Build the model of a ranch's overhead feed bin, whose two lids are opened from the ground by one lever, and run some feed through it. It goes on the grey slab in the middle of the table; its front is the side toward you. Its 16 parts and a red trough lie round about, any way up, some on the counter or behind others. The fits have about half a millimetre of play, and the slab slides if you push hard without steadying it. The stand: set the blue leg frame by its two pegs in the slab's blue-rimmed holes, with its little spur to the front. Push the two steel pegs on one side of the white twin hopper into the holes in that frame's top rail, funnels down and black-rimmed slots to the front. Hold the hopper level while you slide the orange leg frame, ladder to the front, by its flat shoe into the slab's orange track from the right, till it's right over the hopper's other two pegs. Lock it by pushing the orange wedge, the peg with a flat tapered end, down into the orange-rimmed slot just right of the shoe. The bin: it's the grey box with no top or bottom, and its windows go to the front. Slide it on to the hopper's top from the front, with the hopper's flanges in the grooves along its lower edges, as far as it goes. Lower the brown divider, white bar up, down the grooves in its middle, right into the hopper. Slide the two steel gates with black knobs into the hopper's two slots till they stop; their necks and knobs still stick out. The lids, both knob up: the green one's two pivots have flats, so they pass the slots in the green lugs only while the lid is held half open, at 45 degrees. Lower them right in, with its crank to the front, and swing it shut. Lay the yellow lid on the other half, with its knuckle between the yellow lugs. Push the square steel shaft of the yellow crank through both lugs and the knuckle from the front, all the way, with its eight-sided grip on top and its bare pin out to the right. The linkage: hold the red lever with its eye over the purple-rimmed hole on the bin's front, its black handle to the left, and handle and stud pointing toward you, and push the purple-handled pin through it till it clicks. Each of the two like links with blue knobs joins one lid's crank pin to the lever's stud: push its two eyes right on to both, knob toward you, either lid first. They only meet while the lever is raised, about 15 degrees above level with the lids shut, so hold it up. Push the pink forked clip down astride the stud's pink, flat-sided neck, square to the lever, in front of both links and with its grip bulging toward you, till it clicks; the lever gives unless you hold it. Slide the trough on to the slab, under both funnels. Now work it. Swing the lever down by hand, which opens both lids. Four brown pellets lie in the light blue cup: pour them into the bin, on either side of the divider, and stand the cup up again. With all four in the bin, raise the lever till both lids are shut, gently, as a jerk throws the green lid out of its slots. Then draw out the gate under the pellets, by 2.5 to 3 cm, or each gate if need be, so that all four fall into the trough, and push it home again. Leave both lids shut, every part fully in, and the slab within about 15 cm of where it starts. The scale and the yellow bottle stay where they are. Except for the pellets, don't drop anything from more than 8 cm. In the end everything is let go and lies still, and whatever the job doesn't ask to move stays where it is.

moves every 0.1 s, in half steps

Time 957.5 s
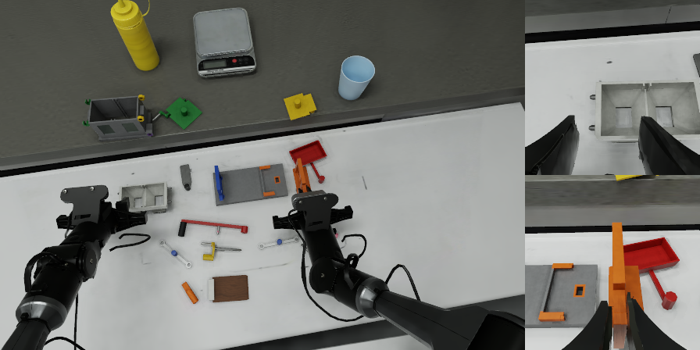C568 R522679313485550585599500517008 L423674303490575565599505510040

L480506509485496494500
L481506505488498498500
L479506503490500500500
L479506505490498500500
L481504505492500501500
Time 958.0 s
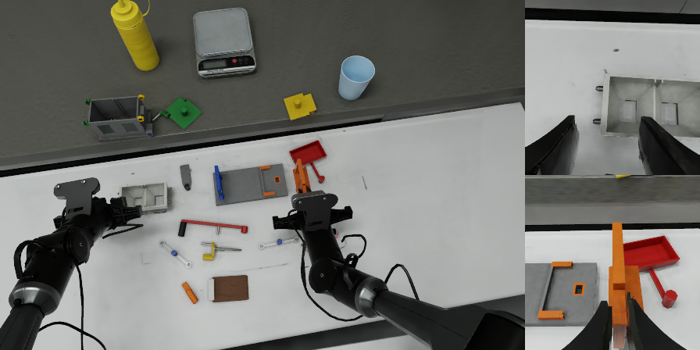C568 R522679313485550585599500517008 L420677303492581558599498516040

L485500504493502503500
L489496502497504506500
L491492505499506508500
L491492505499506508500
L491492505499506508500
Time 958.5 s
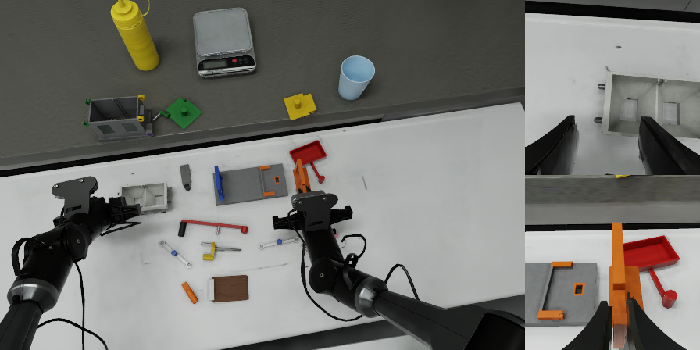C568 R522679313485550585599500517008 L420678303493582557598496518040

L491492505499508508500
L491494503499506508500
L494498501499504508500
hold
hold
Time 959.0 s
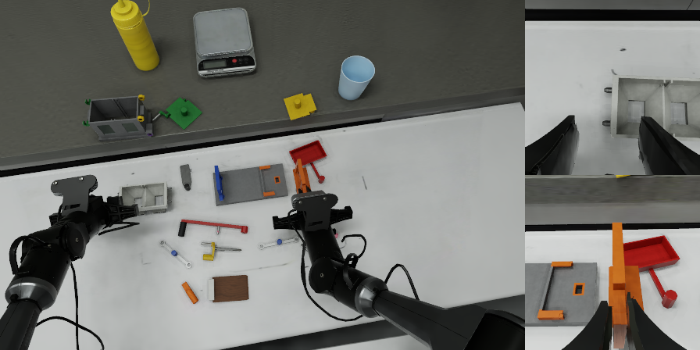C568 R522679313485550585599500517008 L418677304491582557599501514040

hold
hold
hold
L502512511500502498486
L503526519500502498486
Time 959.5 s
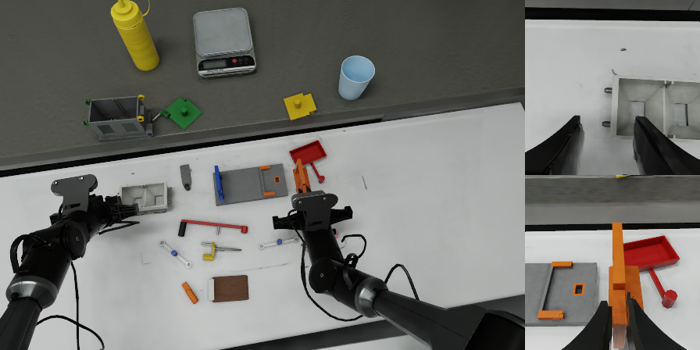C568 R522679313485550585599500517008 L418678304491582556599500515030

L502536525502502500493
L500532526
L502518523
L503514519
L503512519
